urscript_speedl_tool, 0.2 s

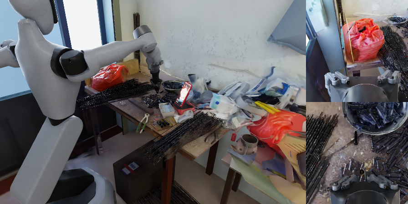R 35 638 1365, 11 97 22, 86 1 -50, 12. L -722 461 1421, 67 58 45, 56 -1 -83, 90. Camera 681, 0 47 88, 100 0 0

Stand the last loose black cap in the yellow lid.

speedl(in_tool([-0.224, 0.134, -0.090, 0.14, -0.01, -0.71]), a=5) # right
rq_move(229) # right
speedl(in_tool([0.000, 0.000, 0.000, 0.00, 0.00, 0.00]), a=5) # left
rq_move(0) # left
